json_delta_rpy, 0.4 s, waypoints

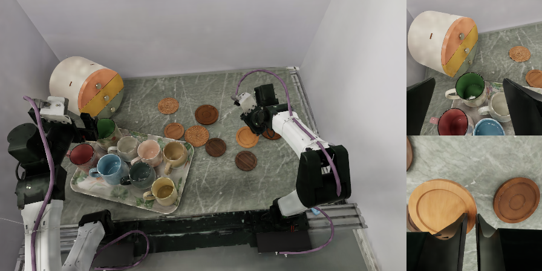R 339 -258 111, 47 18 -86, 61 -77 18, 11. L 282 314 342, 99 -8 -14, -10 -98 -14, 92. Camera -140 -40 909, 50 -2 -87, -7 -100 -2

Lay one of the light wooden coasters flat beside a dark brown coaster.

{"right": {"position": {"x": -101.0, "y": -66.3, "z": -21.9}, "rotation": {"roll": 5.2, "pitch": 4.7, "yaw": -6.5}, "grip": 0.00}, "left": {"position": {"x": 0.0, "y": 0.0, "z": 0.2}}}
